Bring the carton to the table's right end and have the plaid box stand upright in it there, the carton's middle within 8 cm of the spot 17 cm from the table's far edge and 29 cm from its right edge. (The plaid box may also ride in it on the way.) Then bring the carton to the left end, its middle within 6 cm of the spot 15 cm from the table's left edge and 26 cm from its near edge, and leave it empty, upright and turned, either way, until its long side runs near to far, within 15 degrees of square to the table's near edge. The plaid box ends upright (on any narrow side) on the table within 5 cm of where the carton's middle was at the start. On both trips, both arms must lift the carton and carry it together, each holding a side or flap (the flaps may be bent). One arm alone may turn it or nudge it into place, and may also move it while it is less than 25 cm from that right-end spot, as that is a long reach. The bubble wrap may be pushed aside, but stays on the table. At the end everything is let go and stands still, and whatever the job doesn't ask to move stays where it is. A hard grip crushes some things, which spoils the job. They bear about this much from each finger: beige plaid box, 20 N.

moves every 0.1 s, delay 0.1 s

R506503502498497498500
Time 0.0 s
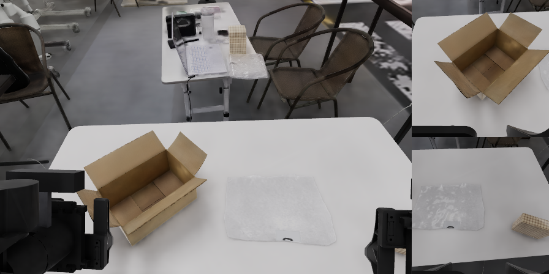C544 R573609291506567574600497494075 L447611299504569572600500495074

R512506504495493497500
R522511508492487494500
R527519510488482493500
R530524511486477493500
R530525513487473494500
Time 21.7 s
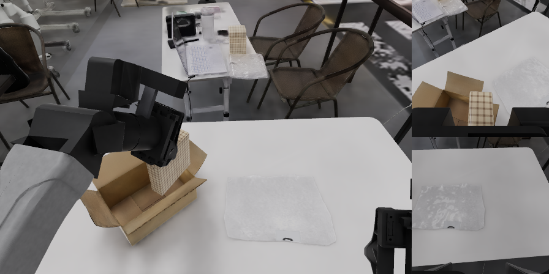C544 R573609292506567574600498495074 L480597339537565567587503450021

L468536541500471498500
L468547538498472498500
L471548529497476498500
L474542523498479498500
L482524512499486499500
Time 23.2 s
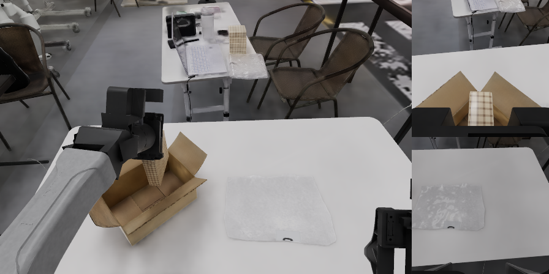C544 R573609292506567574600498495074 L467616358509562578599499490021

hold
L498502500
L496505501
L496517501
L497527502
L499536499
L501536499
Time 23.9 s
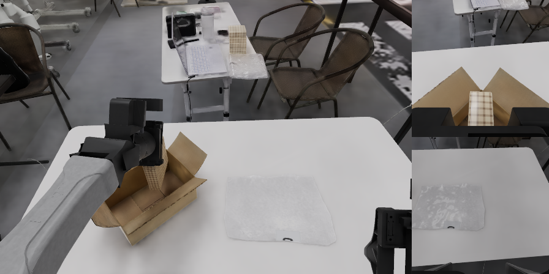C544 R573609292506567574600498495074 L466625360508562578600499491021

L501528500
L501524501
L502521503
L501524503
L501522501
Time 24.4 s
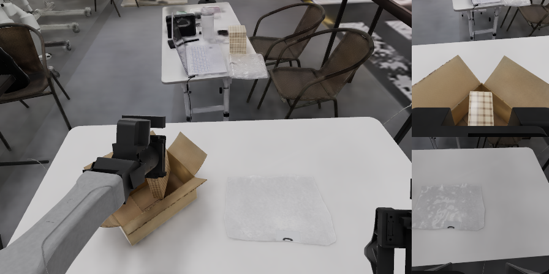C544 R573609292506567574600498495074 L466635361508561579600499491021

L501522501497501501500
L502518504
L502516505
L502513504
L502510506
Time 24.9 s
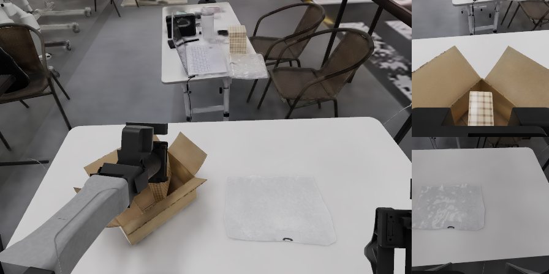C544 R573609292506567574600498495074 L466641361508562578600499491021

L502508508
L502507510
L502502512
L502498512502501500532
L502498510502501500531
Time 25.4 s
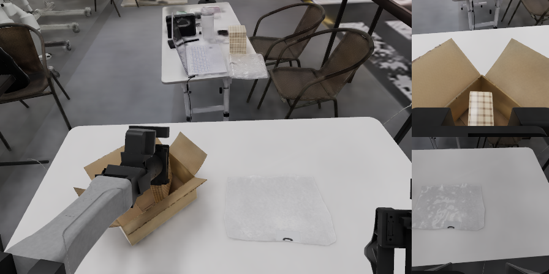C544 R573608292506567574600498495074 L466645362507564577600500491027

L502499508501501500519
L502497507
L502494508
L502493508
L501494506
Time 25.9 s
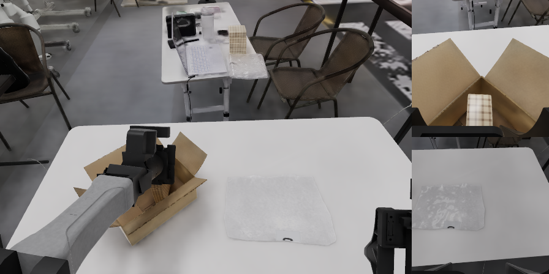C544 R573608292506567574600498495074 L466646363507563577600500491053

L501498502
hold
L500502500
hold
hold
